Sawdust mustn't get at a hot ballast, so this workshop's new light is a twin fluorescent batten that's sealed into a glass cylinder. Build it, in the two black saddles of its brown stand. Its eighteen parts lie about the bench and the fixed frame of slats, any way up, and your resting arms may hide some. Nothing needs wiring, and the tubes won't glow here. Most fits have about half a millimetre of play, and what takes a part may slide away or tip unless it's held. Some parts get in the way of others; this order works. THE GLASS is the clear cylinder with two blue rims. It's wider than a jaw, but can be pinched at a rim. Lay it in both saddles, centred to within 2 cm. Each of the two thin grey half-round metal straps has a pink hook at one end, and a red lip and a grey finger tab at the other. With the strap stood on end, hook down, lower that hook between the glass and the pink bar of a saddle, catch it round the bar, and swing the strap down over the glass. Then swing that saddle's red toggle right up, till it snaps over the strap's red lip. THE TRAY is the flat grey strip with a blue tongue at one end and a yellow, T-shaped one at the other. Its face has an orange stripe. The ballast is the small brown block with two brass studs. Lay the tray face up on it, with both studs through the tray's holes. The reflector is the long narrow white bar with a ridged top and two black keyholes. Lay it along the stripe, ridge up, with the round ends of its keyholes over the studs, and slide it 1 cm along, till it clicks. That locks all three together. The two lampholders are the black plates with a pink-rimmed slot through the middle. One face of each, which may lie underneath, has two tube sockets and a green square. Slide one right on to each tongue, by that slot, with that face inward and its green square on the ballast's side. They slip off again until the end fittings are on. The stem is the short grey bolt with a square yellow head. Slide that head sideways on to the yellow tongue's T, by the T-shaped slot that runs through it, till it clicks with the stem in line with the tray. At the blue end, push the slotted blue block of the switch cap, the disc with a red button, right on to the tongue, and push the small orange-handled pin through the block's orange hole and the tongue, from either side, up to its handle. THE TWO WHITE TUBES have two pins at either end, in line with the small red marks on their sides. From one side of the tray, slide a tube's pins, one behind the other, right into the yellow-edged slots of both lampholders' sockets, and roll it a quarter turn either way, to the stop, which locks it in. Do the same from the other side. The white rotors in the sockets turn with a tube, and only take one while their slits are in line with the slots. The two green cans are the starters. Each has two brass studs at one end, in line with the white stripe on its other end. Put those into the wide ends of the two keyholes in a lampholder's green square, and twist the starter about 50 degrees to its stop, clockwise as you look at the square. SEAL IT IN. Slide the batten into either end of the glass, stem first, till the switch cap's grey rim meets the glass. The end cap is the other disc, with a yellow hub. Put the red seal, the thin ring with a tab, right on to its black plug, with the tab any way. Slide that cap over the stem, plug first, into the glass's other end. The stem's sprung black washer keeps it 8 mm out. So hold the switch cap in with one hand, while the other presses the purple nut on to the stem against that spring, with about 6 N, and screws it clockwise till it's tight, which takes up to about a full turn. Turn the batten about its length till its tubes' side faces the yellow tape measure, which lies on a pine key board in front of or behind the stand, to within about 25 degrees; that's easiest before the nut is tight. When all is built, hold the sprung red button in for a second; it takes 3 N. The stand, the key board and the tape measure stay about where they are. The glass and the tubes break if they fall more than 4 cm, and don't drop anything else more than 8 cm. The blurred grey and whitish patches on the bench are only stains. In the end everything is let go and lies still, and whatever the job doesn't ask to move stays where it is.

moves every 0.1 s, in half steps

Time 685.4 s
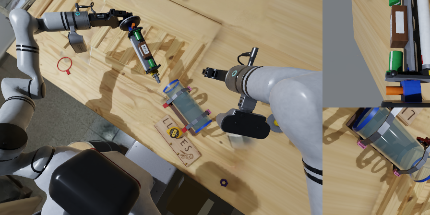C577 R525619300483587546405474515038e550562213 L458630362592531525464592514032e377620292

R463514528504504507500 L480536508487494498490
R453518538504506513500 L474550514484492496490
R443526542503506514500 L469566517482488496490
R466518528501504507500 L482540507487494496490
R463516528504504507500 L489542503487494496490
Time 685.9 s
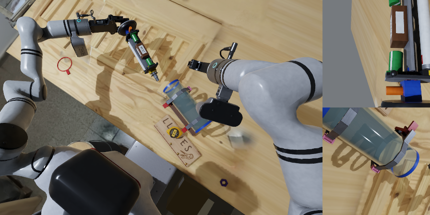C577 R515623309479584550409465520038e548566219 L452641366590532529466594501032e377622290

R454518539504508513500 L491554503485490493490
R440524542503506514500 L490572504482488493490
R463516528501504507500 L494548500486492494490
R484506507e496516510 L504538493487494496490
Re503512503 L510544490487494496490
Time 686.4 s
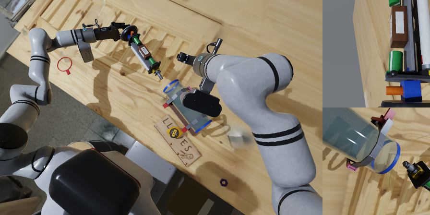C577 R507625315475581552412458523038e545569224 L450654367589532533471595488032e379626288

R499504499 L510550487487494496490
R499504499 L507542487490494496490
L506530489492496497490
L510518485
L513508482
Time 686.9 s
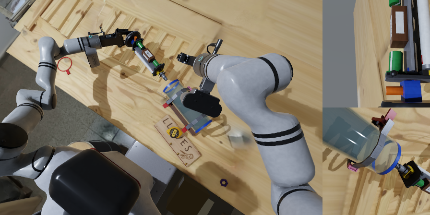C577 R507626315475582552412458524038e545570224 L452661365588532535473595481032e381630284

L513508479
L511508483e511516486
L511506483e511514489
L514504480
L513506482
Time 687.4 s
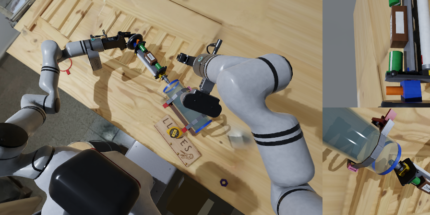C577 R507626315475582552412458523038e545570224 L454662363588532535473595481032e382633281

L507508487
L504504490
L504502493
L504502493
L504502493
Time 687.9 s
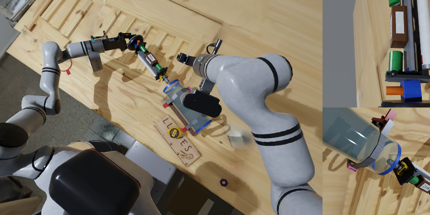C577 R507626315475582552412458523038e545570224 L455662362588532535473595481032e382633281

L503502494
L503504494
L503504494
L504502493
L504500493
L504500493
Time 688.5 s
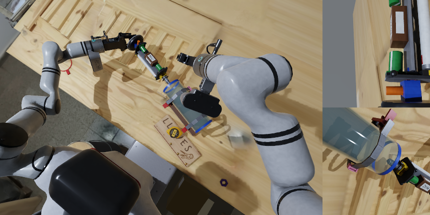C577 R507626315475582552412458523038e545570224 L455662362588532535473594481032e382633281

L503502494
L503504494
L503504494
L504500493
L504500493
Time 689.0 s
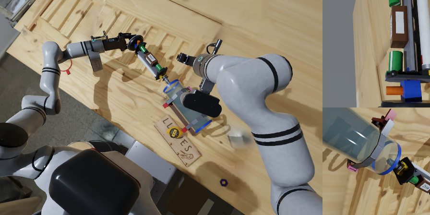C577 R507626315475582552412458523038e545570224 L455662362588532535473594481032e382633280

L504502493
L503502494
L503502494
L503502494
L504502493
L504502493
L503502494
L503502494
L503502494
L503502494
L511502483496502499490
L521502473
L526504469497502497490
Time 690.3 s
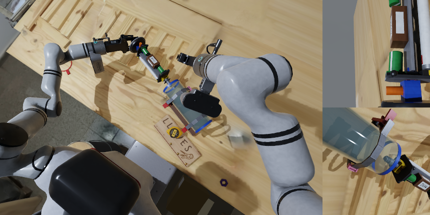C577 R507626315475582552412458523038e545570224 L458662358589532533474594479032e382635278

L523504469
L520504472496502499490
L517504478
L514502483
L509502489
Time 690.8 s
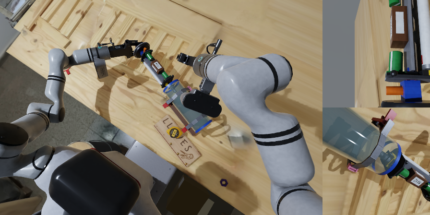C577 R507626315475582552412458523038e545570224 L462663353590531532475594478032e384638274

L506502492
L507502490499500499490
L510500487
L509502489
L509502489497500500490
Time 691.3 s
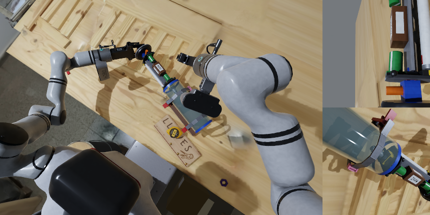C577 R507626315475582552412458523038e545570224 L464663350590531531476594477032e384639272

L506502492
L504500496
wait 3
L503500497501502501490
L506502494
L504500496
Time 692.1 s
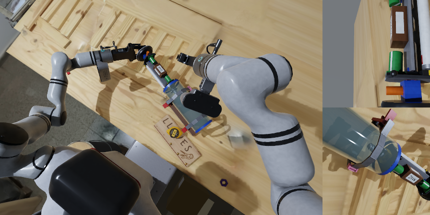C577 R507626315475582552412458523038e545570224 L465663349590532530475594477032e384639271

hold
hold
hold
L501500499
L503500494
L506500492
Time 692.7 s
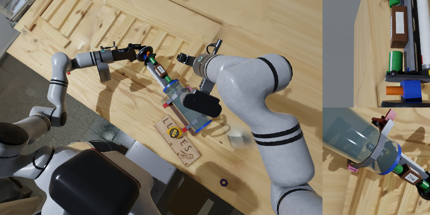C577 R507626315475582552412458523038e545570224 L466663348590532530475594477032e385640271

L506500492501498499490
L507500490
L506502492
L506500494
L506500494
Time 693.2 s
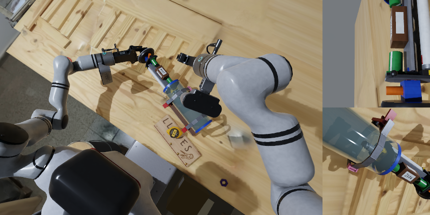C577 R507626315475582552412458523038e545570224 L467663346590531531475594477032e385641268

L504500496
Le490498501
Le490496501
L499498501
hold
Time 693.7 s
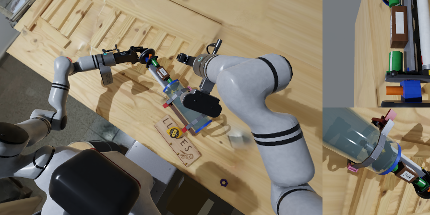C577 R507626315475582552412458523038e545570224 L468664346590531531475594477032e384641268

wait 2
L510498487
L520498472
L527500465
L527500465
L526500466
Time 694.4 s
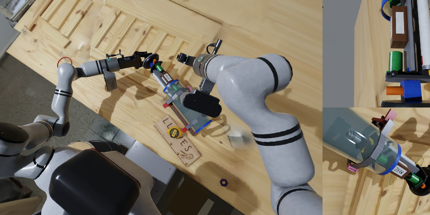C577 R507626315475582552412458523038e545570224 L473663338590531531475594478032e386643262

L524500465e489504477
L524500465e483500480
L521500468
L523500469
L527500465
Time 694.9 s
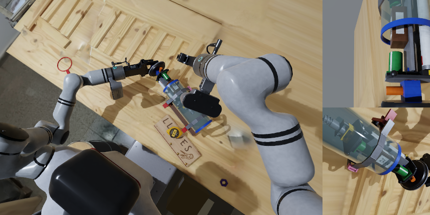C577 R507626315475582552412458523038e545570224 L480663329590531531475594478032e385644256

L524500471e483498489
L520500475e475494497
L511498483
L506498492
L506500492e482494507
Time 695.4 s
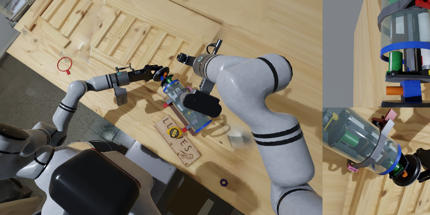C577 R507626315475582552412458523038e545570224 L484663324590531531475594477032e383644253

L507500490e476492510
L506498492
L507498493
L509498492
L509498489e486494508
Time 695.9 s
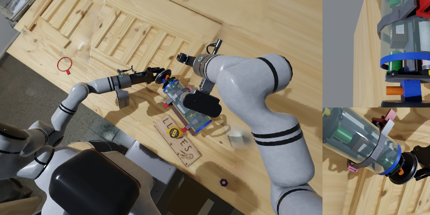C577 R507626315475582552412458523038e545570224 L486663321590531531475594477032e380643254

L506500494e480490514
hold
hold
hold
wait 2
L503498497
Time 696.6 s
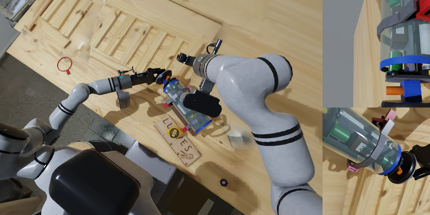C577 R507626315475582552412458523038e545570224 L486663320590531531475594477032e378642255

L506500494
L507498493
L506498492e489494508
L504498493e486492511
L504496496
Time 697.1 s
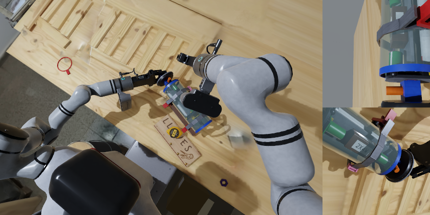C577 R507626315475582552412458523038e545570224 L488663319590531531476594477032e376642256

L506498494
L506498492
L506498492
L506500492500502500490e494496508
L507500493e491494511
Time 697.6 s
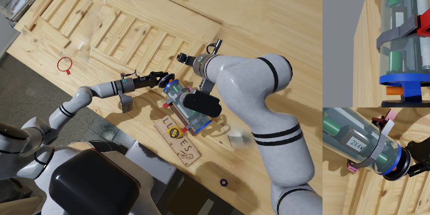C577 R507626315475582552412458523038e545570224 L489663317590531531475594477032e376642255

L506498494
L506498492
L506498492
L506500492
L506500492e494496506
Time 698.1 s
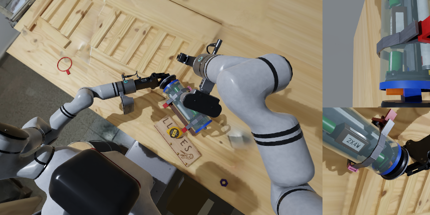C577 R507626315475582552412458523038e545570224 L491663315590531531475594477032e377642255

L506500492e493496507
L507498493
L507498490
L507498490503502500490
L500500500500500500490
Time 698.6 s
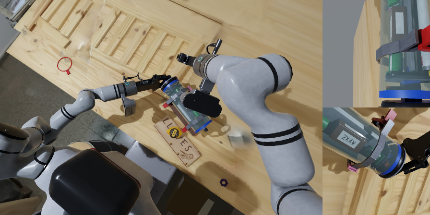C577 R507626315475582552412458523038e545570224 L492663313590531530475594477032e376642255

L500500500
hold
hold
hold
hold
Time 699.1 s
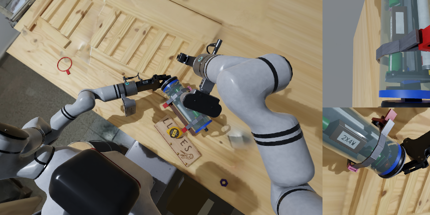C577 R507626315475582552412458523038e545570224 L492663313590531531475594477032e377642255

hold
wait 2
L497500503501502499490
L496500504503500497490
L494502506
L497502503
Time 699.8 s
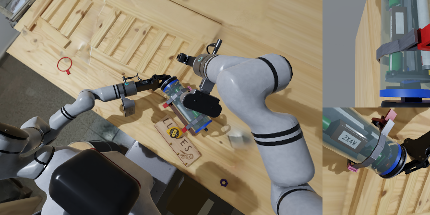C577 R507626315475582552412458523038e545570224 L492663313590529531476595479032e376641255

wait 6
L500502497
L503502494
L507500490
L509500489
L507500487e499498504
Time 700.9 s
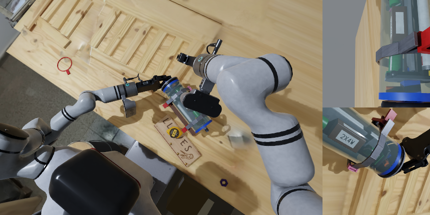C577 R507626315475582552412458523038e545570224 L492663313590529532477595478032e376642254

L506500489e496498507
L507500487
L509500486
L500500500500500500490
hold
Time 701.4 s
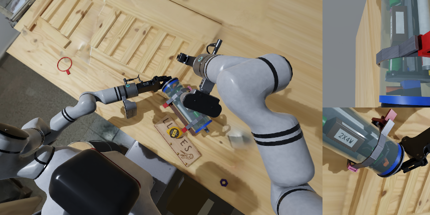C577 R507626315475582552412458523038e545570224 L493663312590529532477595478032e376642254

hold
hold
hold
L501500499500500500514
L501500499500500500510
L501500499500500500508
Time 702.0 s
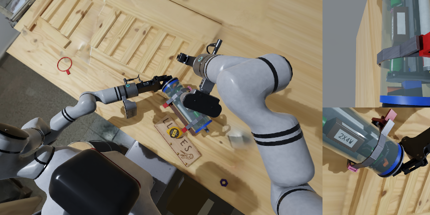C577 R507626315475582552412458523038e545570224 L493663312590529532477595478041e376642254

hold
hold
hold
hold
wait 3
L500500497
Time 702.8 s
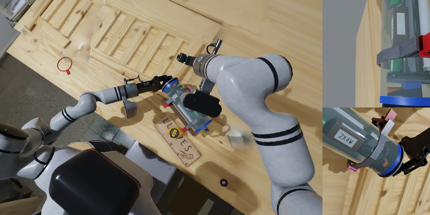C577 R507626315475582552412458523038e545570224 L493663312590529532477595478041e376642254

L503500494
L506502494
L506502494
L504502493
L504502490e494498506
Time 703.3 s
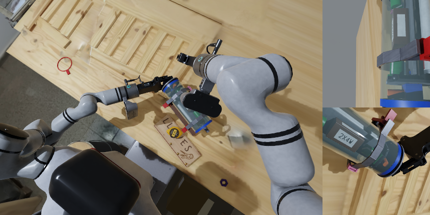C577 R507626315475582552412458523038e545570224 L494663311590529533477595479041e377642253

L506500489e494496508
L500500500500500500500
L500500500
hold
hold
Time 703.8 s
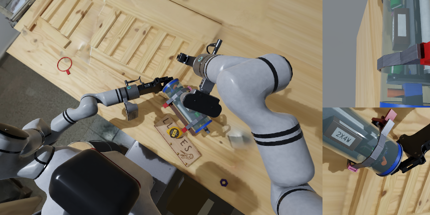C577 R507626315475582552412458523038e545570224 L494663310590529533478595478041e376642253

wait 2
R526508489500502497500 L479496496501502501500
R553516476500504494505 L456488493
R548510483500504494505 L463492497
R548510483497504494500 L462494498
R557514478499504493500 L453488493
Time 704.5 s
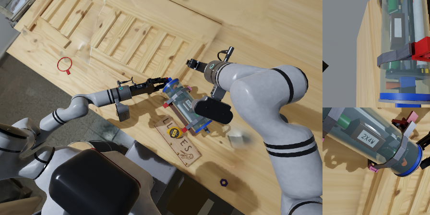C577 R517629311479583552411462525042e549570219 L486660309590529532477595478041e367637254

R545512481499506496500 L462494498
R543510483499504496500 L455500505497500508486
R550512479499504493500 L439496512496502513486
R548512481499506493500 L443498514497502511491
R543510483499504496500e513512482 L443504514494500514500
